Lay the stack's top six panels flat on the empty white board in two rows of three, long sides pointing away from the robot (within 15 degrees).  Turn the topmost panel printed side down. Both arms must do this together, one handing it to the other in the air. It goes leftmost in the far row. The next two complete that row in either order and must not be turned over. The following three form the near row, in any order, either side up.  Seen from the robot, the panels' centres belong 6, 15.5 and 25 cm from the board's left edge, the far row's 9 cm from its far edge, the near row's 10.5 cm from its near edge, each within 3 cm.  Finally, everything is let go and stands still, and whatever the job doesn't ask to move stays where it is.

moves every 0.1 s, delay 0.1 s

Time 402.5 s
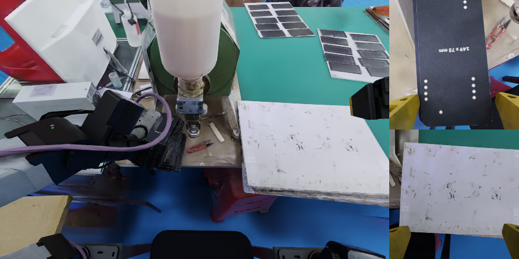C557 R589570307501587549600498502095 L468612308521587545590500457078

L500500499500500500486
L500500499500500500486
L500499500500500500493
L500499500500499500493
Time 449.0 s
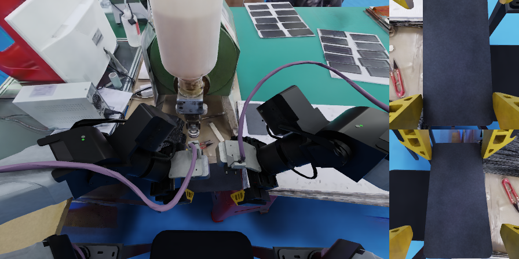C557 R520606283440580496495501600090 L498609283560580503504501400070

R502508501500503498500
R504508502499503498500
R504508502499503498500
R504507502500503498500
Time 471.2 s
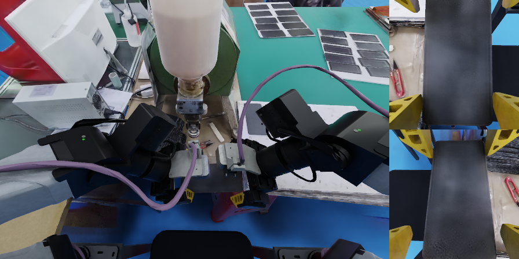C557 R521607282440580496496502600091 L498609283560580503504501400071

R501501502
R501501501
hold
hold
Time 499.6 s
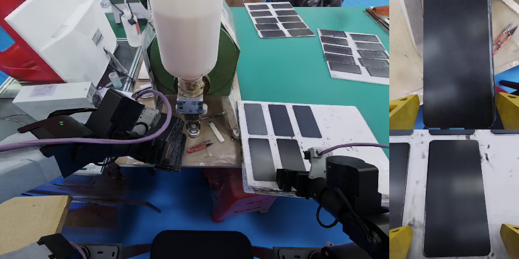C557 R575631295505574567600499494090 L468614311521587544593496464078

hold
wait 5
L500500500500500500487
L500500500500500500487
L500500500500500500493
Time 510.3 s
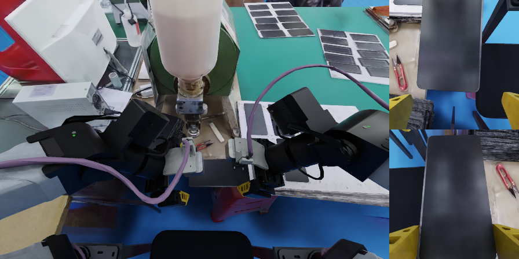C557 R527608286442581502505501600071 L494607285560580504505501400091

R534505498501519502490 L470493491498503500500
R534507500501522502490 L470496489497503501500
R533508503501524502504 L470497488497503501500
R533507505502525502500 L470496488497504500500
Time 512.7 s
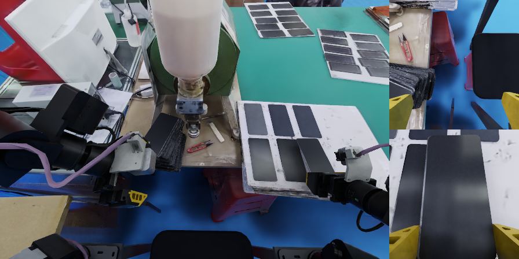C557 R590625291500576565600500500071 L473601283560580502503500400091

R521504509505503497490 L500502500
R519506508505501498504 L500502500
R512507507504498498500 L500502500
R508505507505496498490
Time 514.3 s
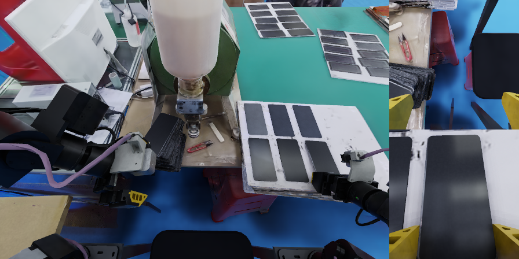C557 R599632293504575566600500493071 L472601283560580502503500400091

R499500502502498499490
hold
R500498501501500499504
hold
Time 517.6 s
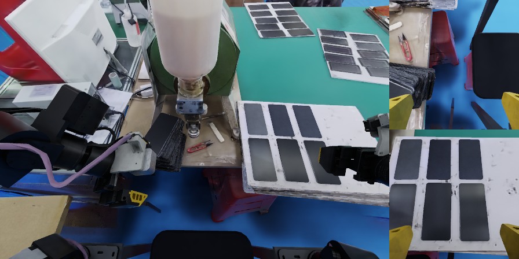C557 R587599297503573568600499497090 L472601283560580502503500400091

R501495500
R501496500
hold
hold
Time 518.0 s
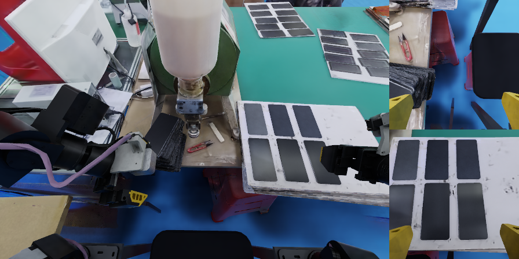C557 R588598296505573568600498495090 L472601283560580502503500400091

hold
hold
hold
hold
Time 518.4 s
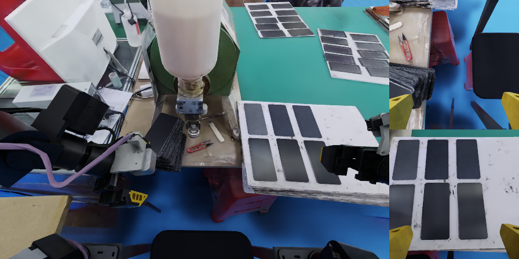C557 R588598296505573568600498495090 L472601283560580502503500400091

hold
hold
hold
hold
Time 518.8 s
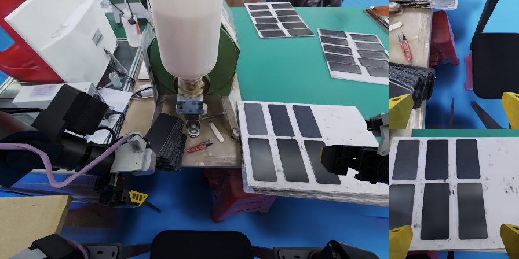C557 R588598296505573568600498495090 L472601283560580502503500400091

hold
hold
hold
hold
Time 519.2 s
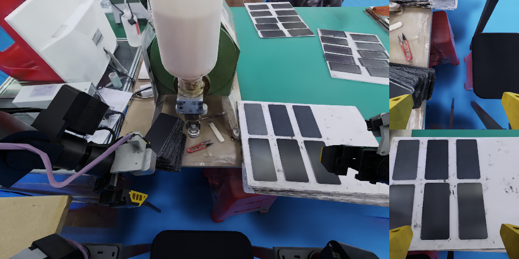C557 R588598296505573568600498495090 L472601283560580502503500400091

done
